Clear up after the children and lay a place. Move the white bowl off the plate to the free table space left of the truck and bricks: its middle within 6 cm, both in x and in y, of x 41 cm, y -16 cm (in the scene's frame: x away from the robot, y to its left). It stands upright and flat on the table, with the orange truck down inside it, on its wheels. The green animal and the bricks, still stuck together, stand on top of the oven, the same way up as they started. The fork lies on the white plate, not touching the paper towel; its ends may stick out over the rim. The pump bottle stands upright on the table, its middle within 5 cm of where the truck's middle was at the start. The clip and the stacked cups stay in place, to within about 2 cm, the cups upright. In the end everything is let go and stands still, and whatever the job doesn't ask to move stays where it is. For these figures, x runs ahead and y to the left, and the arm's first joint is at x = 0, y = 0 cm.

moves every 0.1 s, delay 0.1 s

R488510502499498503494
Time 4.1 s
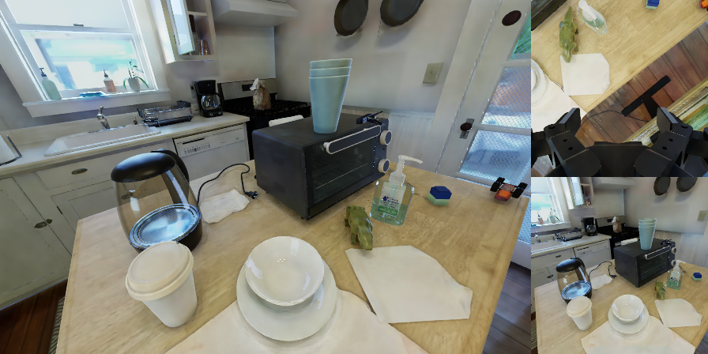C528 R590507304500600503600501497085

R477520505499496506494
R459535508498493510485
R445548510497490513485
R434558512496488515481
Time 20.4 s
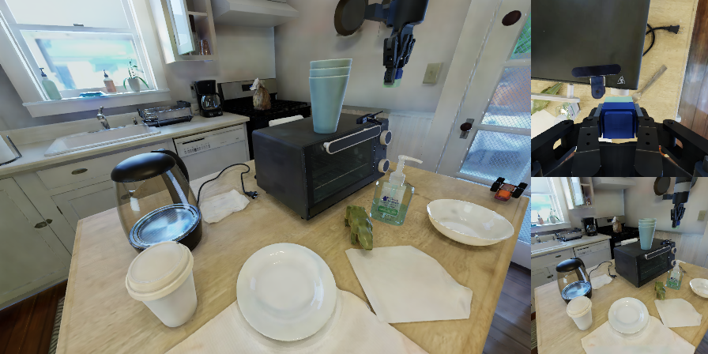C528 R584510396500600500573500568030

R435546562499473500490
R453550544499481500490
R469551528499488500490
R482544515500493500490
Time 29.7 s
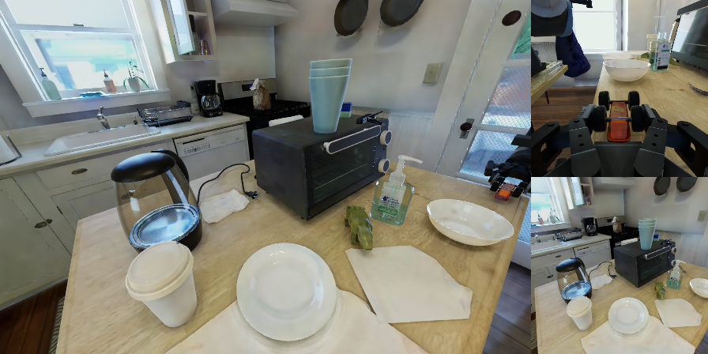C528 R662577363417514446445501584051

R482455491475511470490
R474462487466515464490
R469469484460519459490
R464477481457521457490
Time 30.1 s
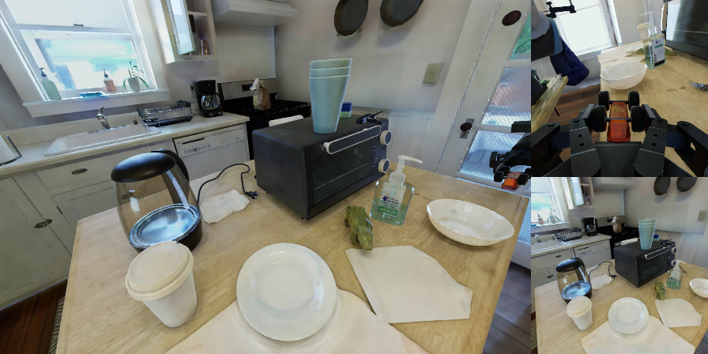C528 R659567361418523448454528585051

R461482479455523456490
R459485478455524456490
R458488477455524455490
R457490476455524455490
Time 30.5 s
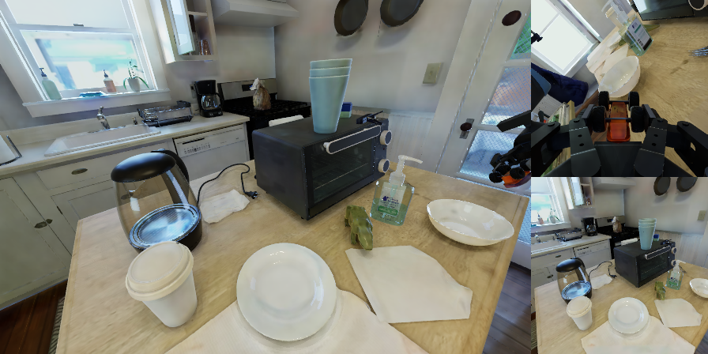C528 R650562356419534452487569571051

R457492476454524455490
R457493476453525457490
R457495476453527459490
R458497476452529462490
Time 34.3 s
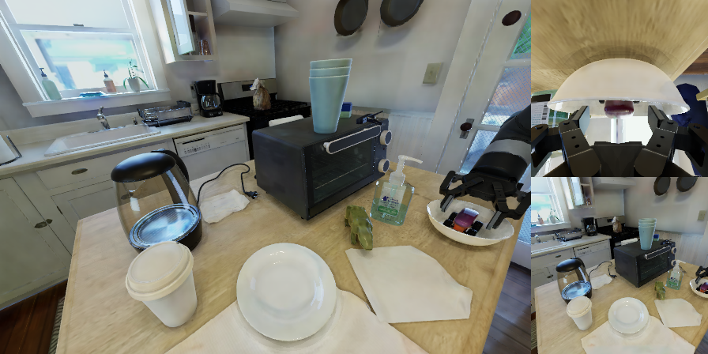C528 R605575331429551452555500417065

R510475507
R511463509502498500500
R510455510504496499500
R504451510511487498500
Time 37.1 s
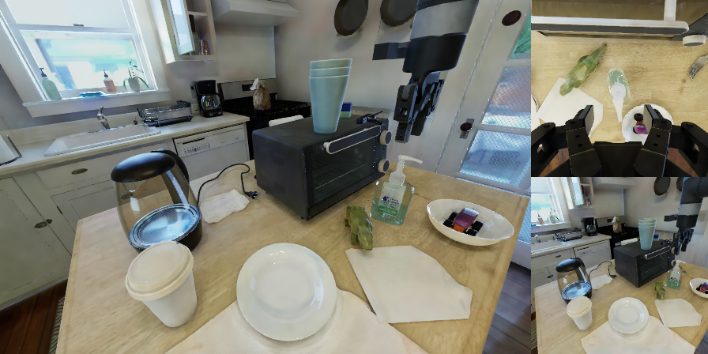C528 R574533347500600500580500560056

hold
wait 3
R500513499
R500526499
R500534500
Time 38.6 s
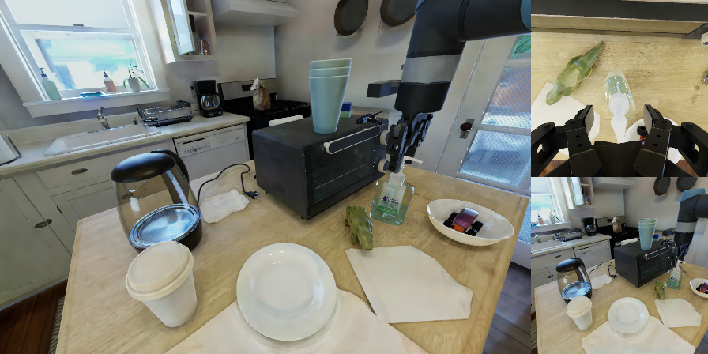C528 R573550347500600501580500560056

R500525500
R500518500
R500512499
R500508499499501499460
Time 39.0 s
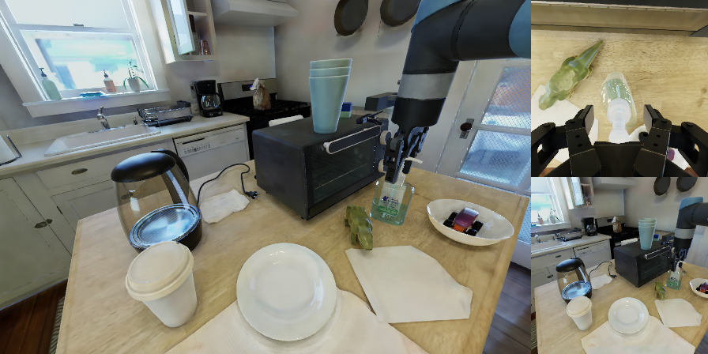C528 R573556347500600501580500560056

R500505499499501499460
R500504500499501500460
R500503500
R500502500499500500460
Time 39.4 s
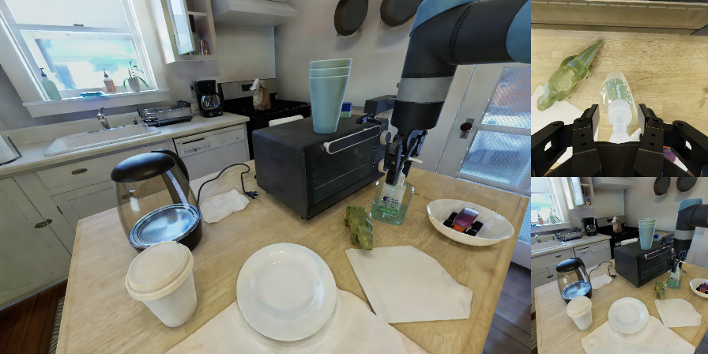C528 R573557346500600501580500560038

R500502500499500500469
R500501500500500500474
R500501500500500500474
R500501500500500500474
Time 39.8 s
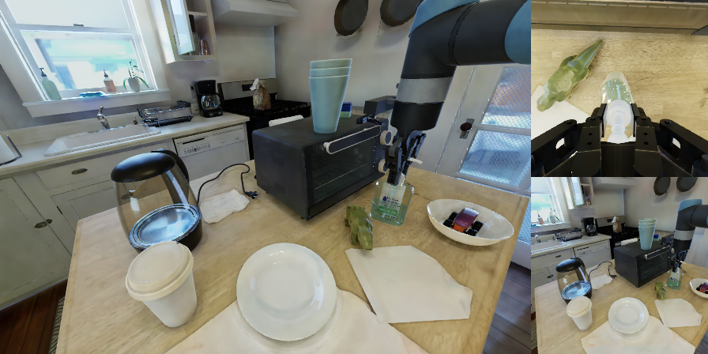C528 R573557346500600500580500560026

R502483500
R503465500
R517444503
R531428507
R556438513
R578453518
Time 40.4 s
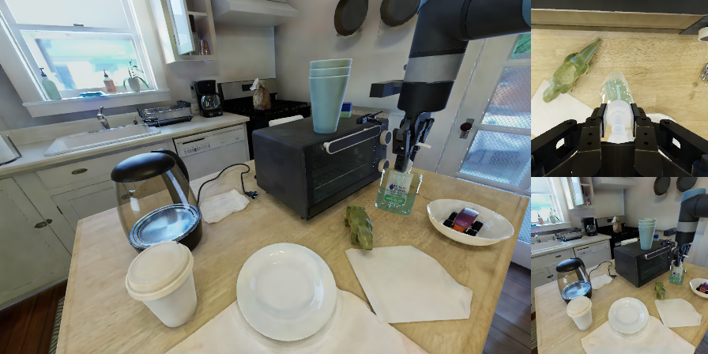C528 R577547347500600499580500560026

R594470521
R604482523
R610490523
R612494523
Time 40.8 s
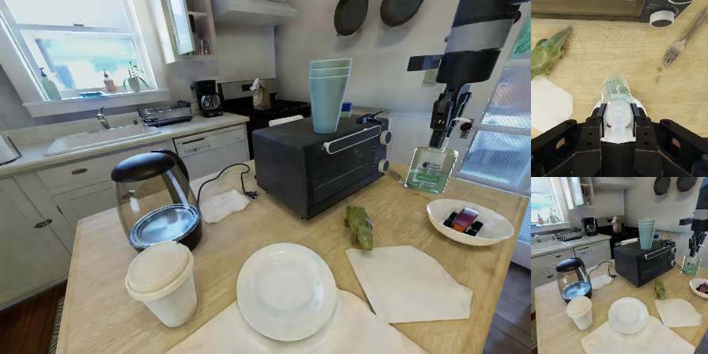C528 R597538352500600500580500560026

R613499522
R613503522
R612510522
R612516522
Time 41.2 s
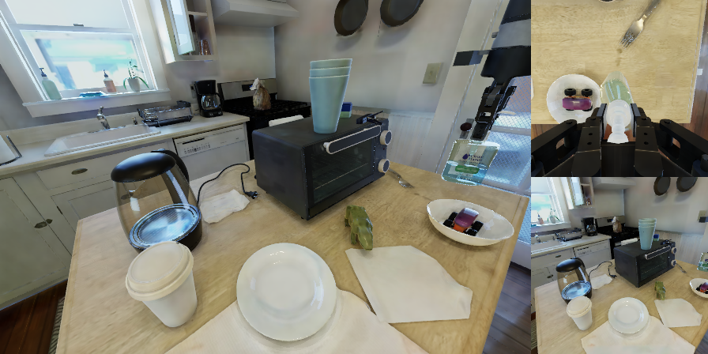C528 R624538358500600500580500560026

R604526521
R597534519
R571539514
R547543509
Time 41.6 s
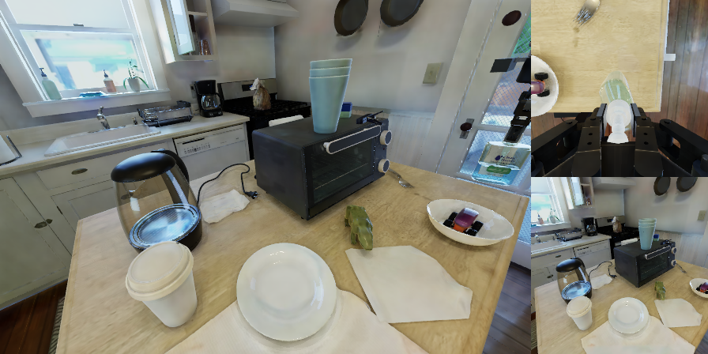C528 R650544363500600500580500560026

R526539505
R513534502
R506523501
R503514501
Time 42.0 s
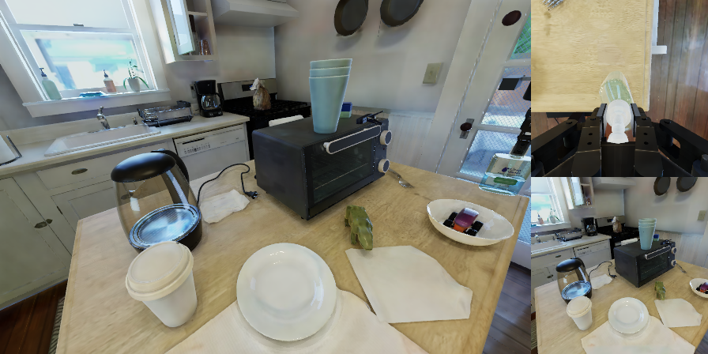C528 R658554364500600500580500560026

R502508501
R501504500
hold
hold
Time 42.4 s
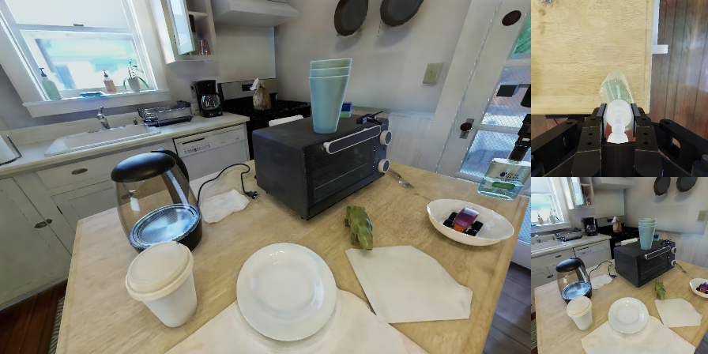C528 R659556364500600500580500560026

hold
hold
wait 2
R500499501500500500530
R500499501500500500530
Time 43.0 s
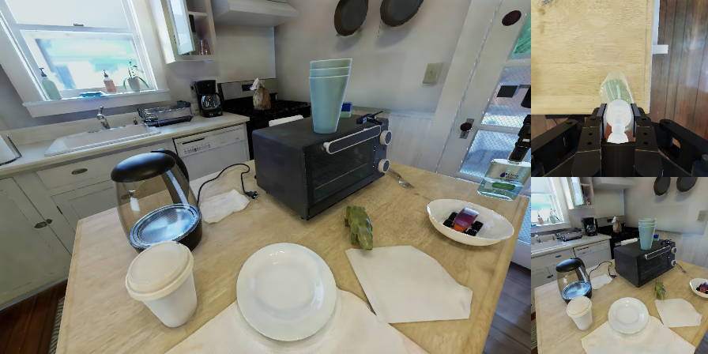C528 R659557364500600500580500560026

R500498501500500500530
R500498500500500500530
R500482500500500500524
R500465500500500500511
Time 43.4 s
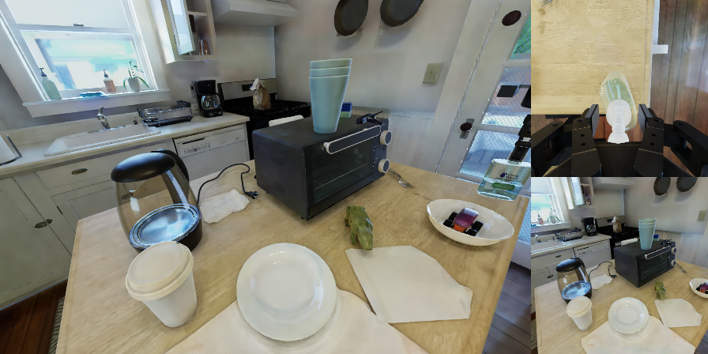C528 R659557364500600500580500560050

R494447506499502499500
R488434511499505499500
R470456527497512499493
R454481541496518498492
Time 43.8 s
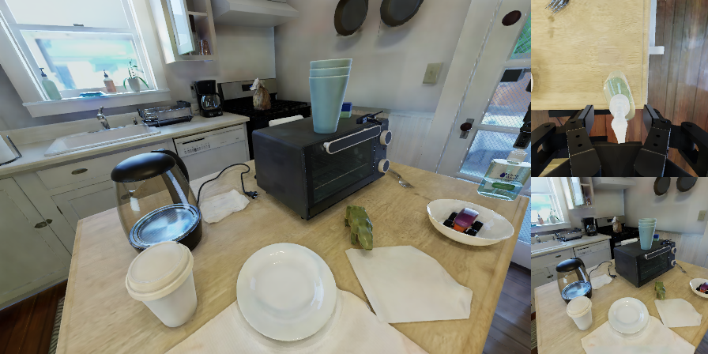C528 R657547365500600499581501558056

R440506553494523498487
R431525560493526497487
R426535564492528497487
R423540565492529497489
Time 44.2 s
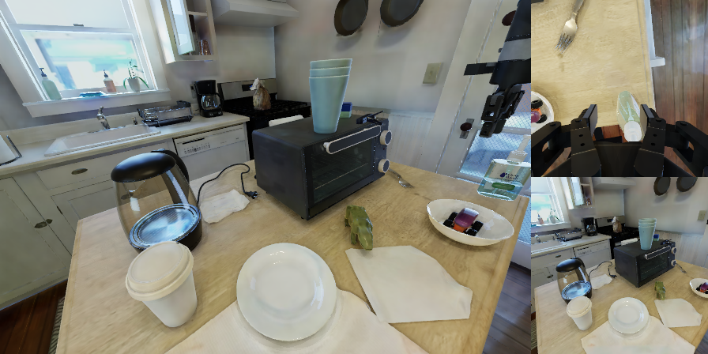C528 R645545377500600495590502543046

R423542565492529497488
R423543565492529497489
R431539558493526497491
R438536552494523497492
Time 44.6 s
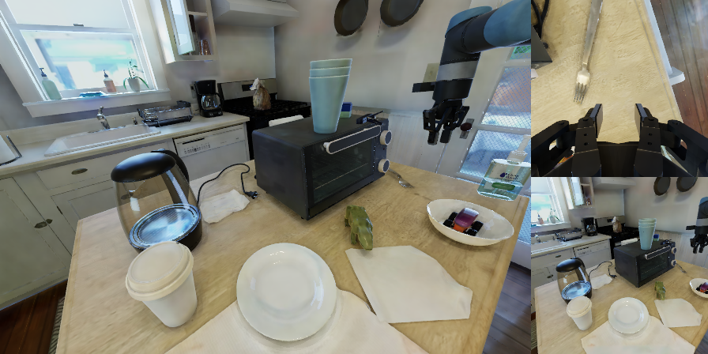C528 R627555393501599488598502520035

R450529541495518498494
R461523532496514498495
R473515521497509499500
R483509513498506499500
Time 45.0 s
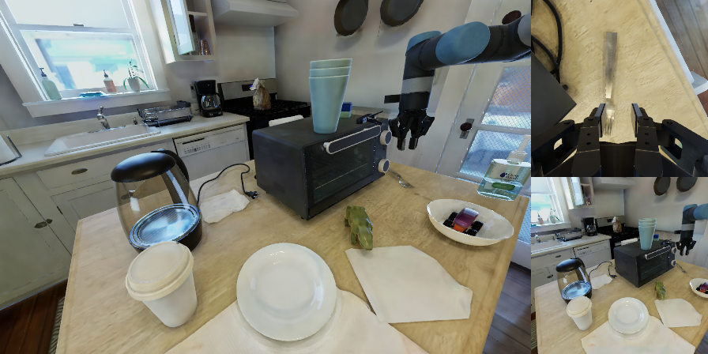C528 R615562404500599484600500504028

R490505507499503500500
R495503503
R497502501
R498501500
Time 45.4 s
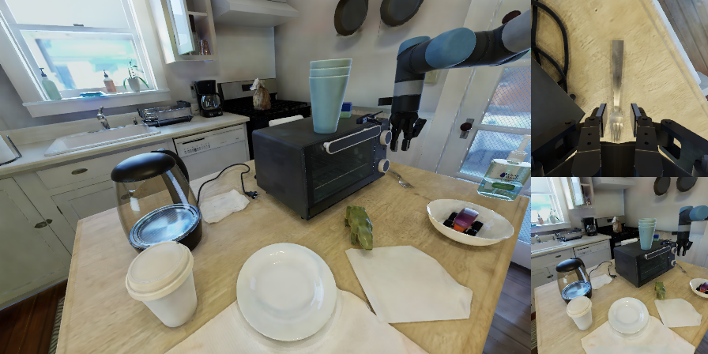C528 R612564406500599483600500500027

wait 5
R500514497
R499528495500501500500
R499539492500502500500
R499546491
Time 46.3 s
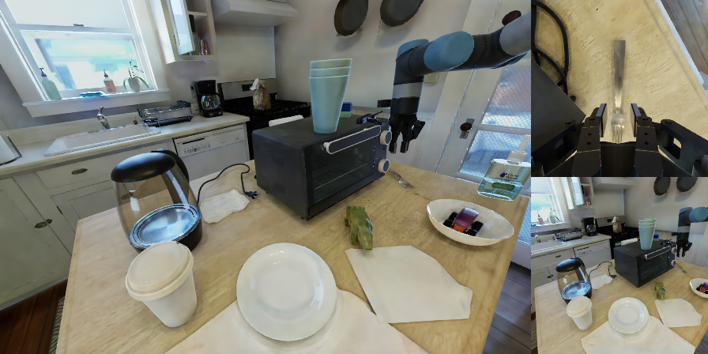C528 R611566406500598483600500500027

R499542491
R499536492
R500530493
R500526494
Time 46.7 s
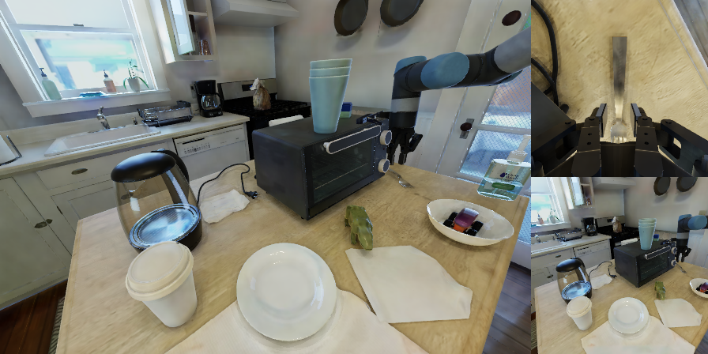C528 R611576404499599483600500499027

R500522495
R500519496
R500514497
R500509497
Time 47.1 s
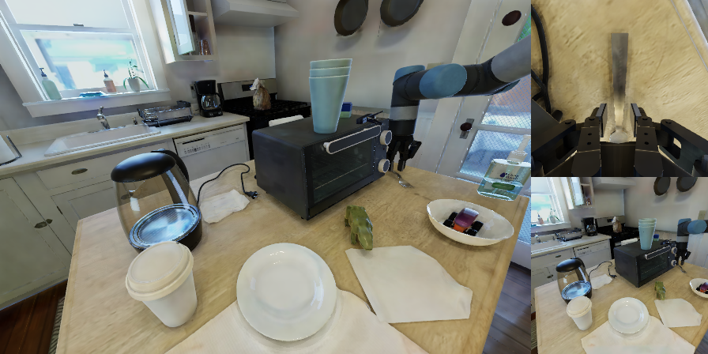C528 R611581403499599483600500498027

R500506498500501500473
R500503498500501500473
R500502498500501500473
R500502499
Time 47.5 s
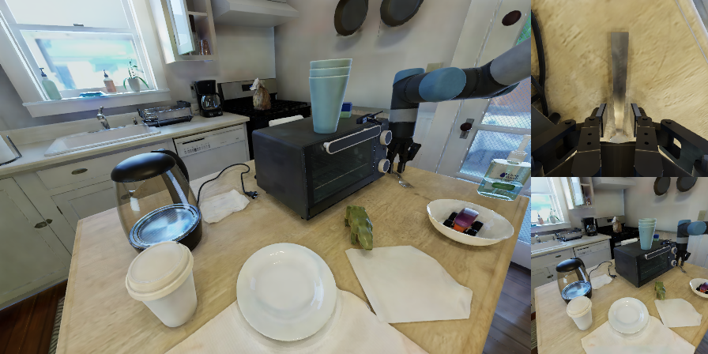C528 R611583403499599483600500498021

R500502499500500500484
R500500499500500500487
R500500499500500500487
R500500498500500500487
R500500498
R500500498
R510491499
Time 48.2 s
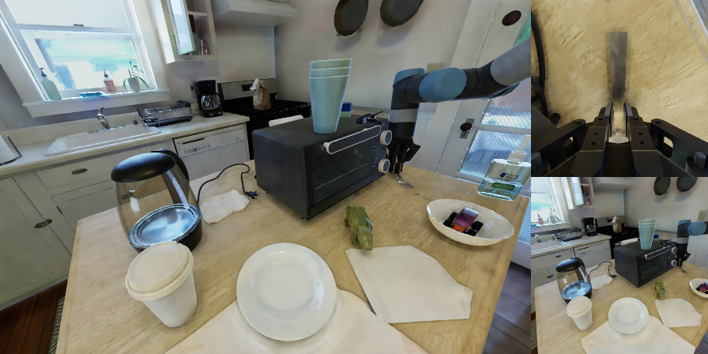C528 R611583403499599483600500498013

R521481499
R532463493
R540447488
R527447464
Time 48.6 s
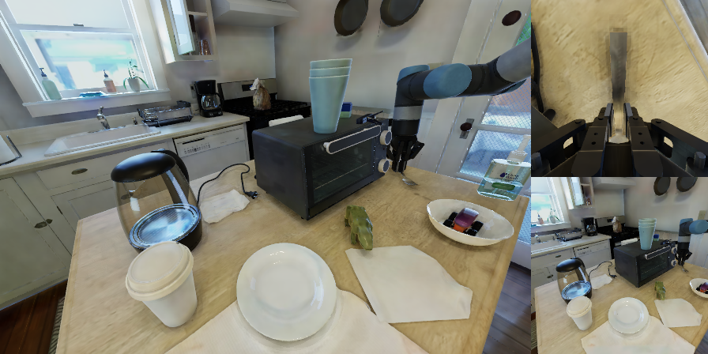C528 R614579402499598483600500498013

R513451441
R497460421
R486467409
R478472403
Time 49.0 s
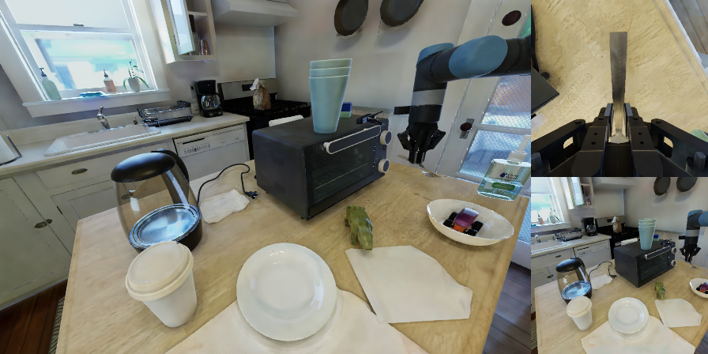C528 R618568390499598482600501498013

R472475400
R465478400
R459480402
R451483405
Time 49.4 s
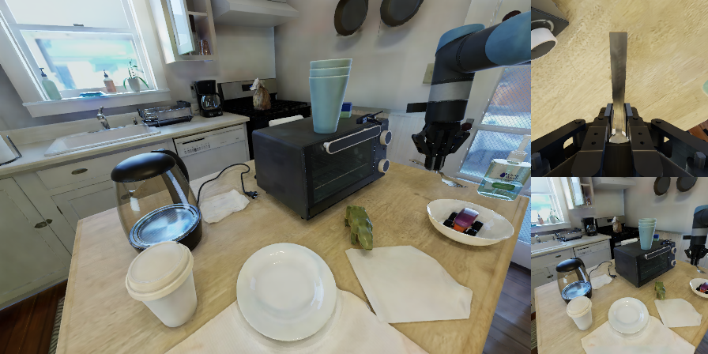C528 R612562367499598482600500498013

R445485408
R437488413
R431491417
R425494422
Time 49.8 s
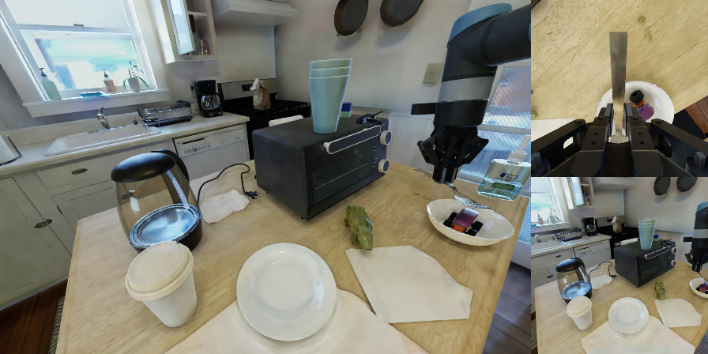C528 R599559344499598482600500498013

R421496426
R416498432
R413499437
R408501444
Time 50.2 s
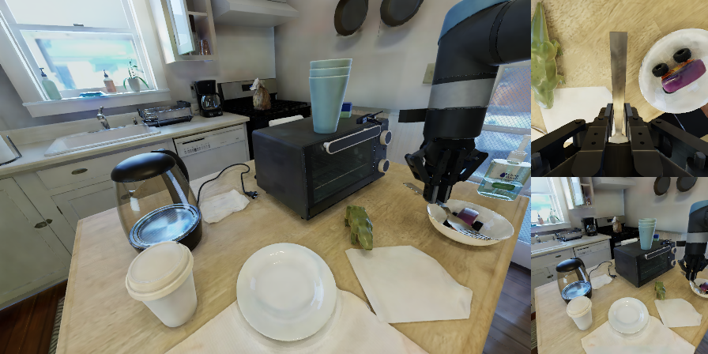C528 R579559327500598482600500498013

R405502450
R401504459
R398506466
R395508474
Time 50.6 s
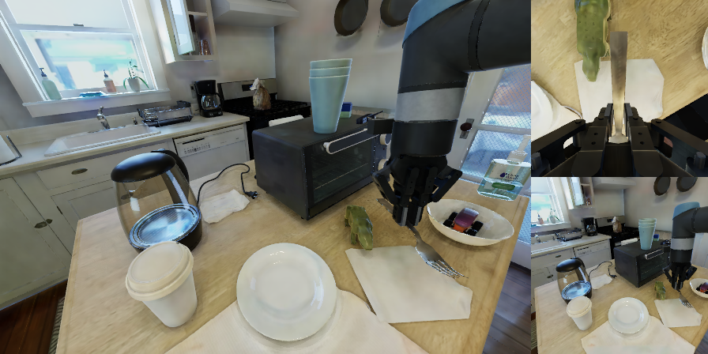C528 R557559314500598483600500498013

R393509481
R392511486
R391511489
R400519492
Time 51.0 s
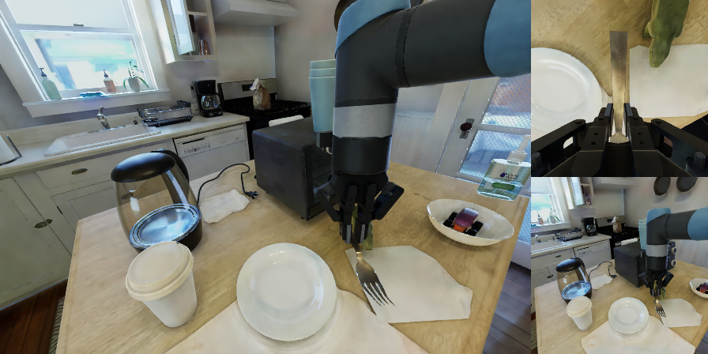C528 R532562309500598483600500498013

R410525493
R435531495
R458535497
R476533499
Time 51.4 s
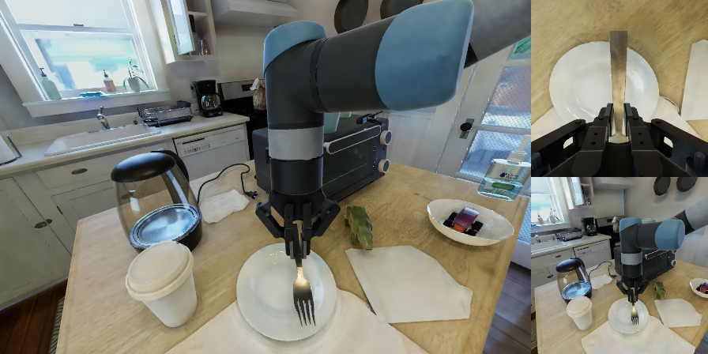C528 R510568307500598483600500498013

R488529500
R494520501
R497512501
R498506500
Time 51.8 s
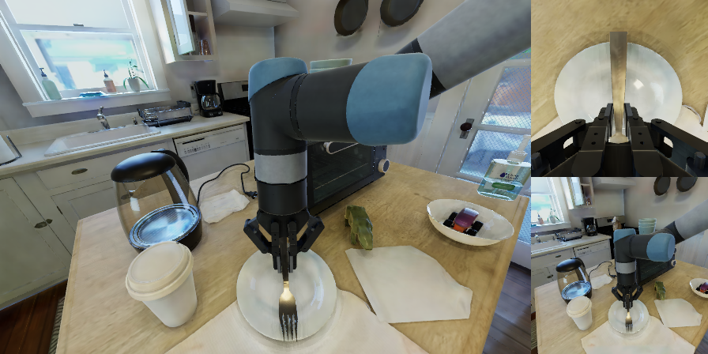C528 R506575307500599483600500498013

R499503500
hold
hold
hold
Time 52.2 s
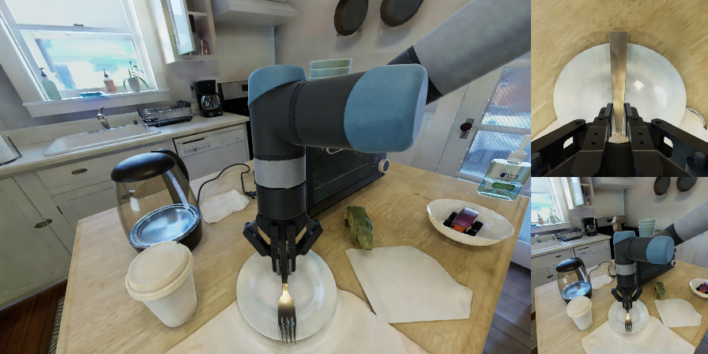C528 R506576307499599483600500498013

hold
hold
R500499500499500500518
R500498500499500500518
R500498500500500500518
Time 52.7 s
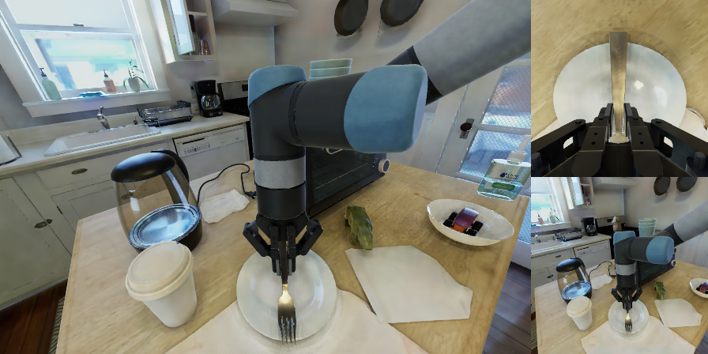C528 R506576307500599483600500498013

R500498501500500500518
R502483502500500500512
R503467503
R524459512503501500500
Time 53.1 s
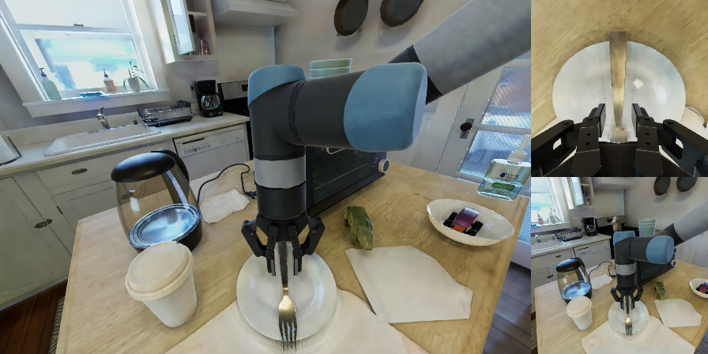C528 R506575307500598482600500498031

R544456520506503500500
R566462528508504500507
R581469533510505499507
R589475535511505499510
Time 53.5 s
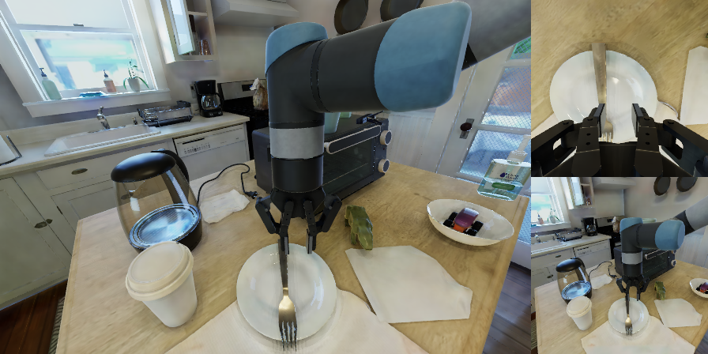C528 R515566311500599486600500496031

R593479536511505499510
R584482532510505499507
R575485529509504499506
R560488523507503500500
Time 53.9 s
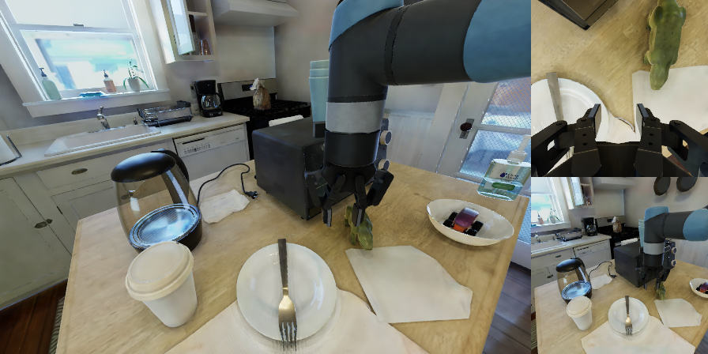C528 R536560319500600494600500492040

R547491518506503500500
R532494512504502500500
R520496507503501500500
R511498504
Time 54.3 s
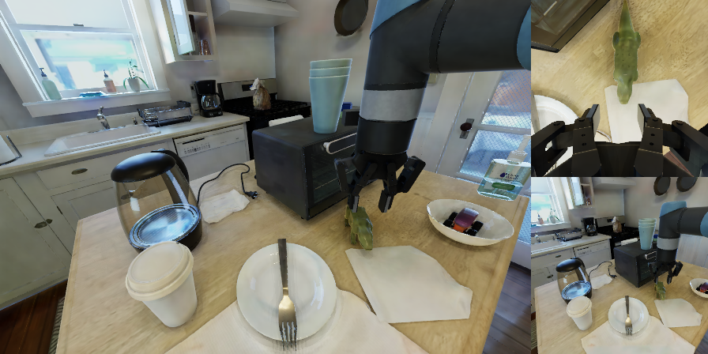C528 R548558324500600499599500489043

R506499502
R503499501
R502499501
hold
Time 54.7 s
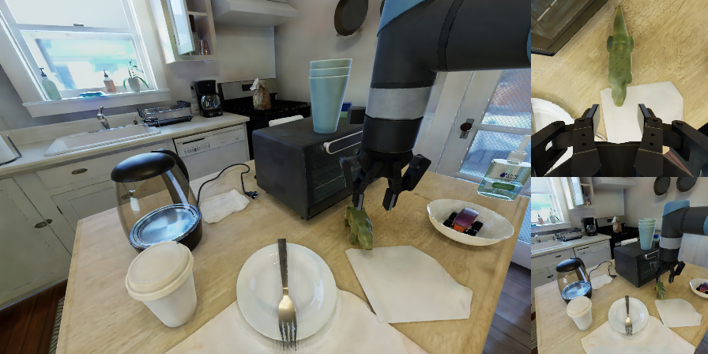C528 R550558324500600500599500489043

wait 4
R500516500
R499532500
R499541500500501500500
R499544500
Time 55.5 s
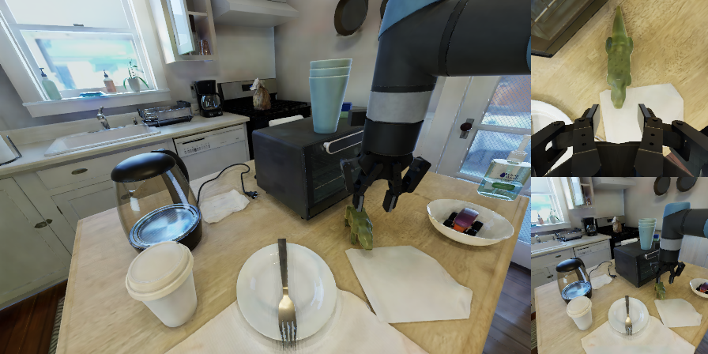C528 R550560325500600500599500489043

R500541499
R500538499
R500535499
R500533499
